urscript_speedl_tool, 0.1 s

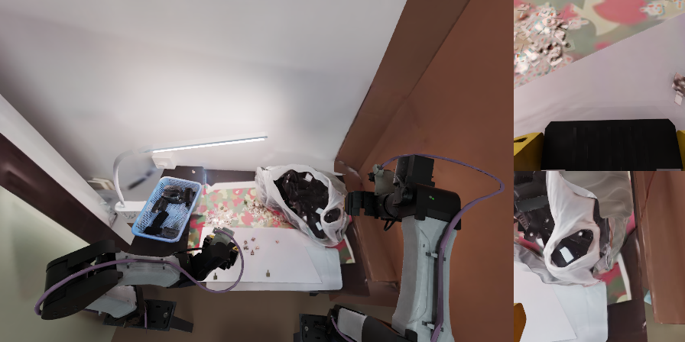R 327 544 311, 5 88 47, 99 0 -11, 94. L -103 816 301, 31 65 69, 90 4 -44, 74. Camera 851, 1 78 63, 100 -2 0

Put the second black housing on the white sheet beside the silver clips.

speedl(in_tool([0.000, 0.000, 0.000, 0.00, 0.00, 0.00]), a=5) # right
rq_move(0) # right
speedl(in_tool([0.005, -0.001, -0.002, 0.00, 0.00, 0.00]), a=5) # left
rq_move(83) # left
